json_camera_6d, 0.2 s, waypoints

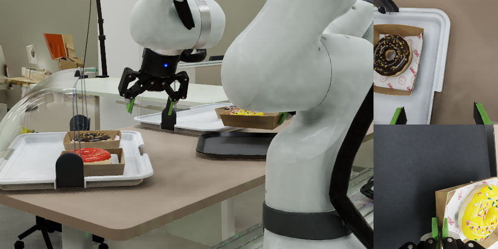R 234 -15 1430, -50 79 35, -77 -59 23, 7. L -87 -29 1294, -23 79 56, 94 3 34, 88. Camera 299, 0 -98 -17
{"right": {"position": [0.234, -0.015, 1.430], "rotation": [-0.384, 0.154, -0.911, -0.774, -0.591, 0.226], "gripper": 0.007}, "left": {"position": [-0.087, -0.029, 1.294], "rotation": [-0.249, -0.608, 0.754, 0.941, 0.031, 0.336], "gripper": 0.088}}

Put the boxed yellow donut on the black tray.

{"right": {"position": [0.264, 0.010, 1.357], "rotation": [-0.543, 0.148, -0.826, -0.706, -0.613, 0.354], "gripper": 0.007}, "left": {"position": [-0.087, -0.029, 1.294], "rotation": [-0.249, -0.608, 0.754, 0.941, 0.031, 0.336], "gripper": 0.088}}
